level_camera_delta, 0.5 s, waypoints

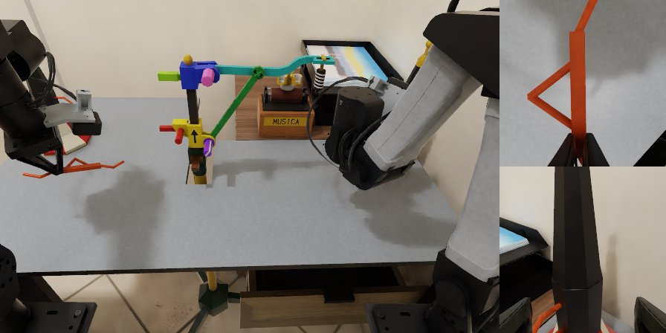R 305 324 536, 75 3 66, 66 1 -75, 67. L -330 354 395, 6 99 9, 53 5 -85, 8. Camera 465, 2 66 75, 100 -3 0

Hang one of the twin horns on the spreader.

R508502512499500499501 L500500500500500500492
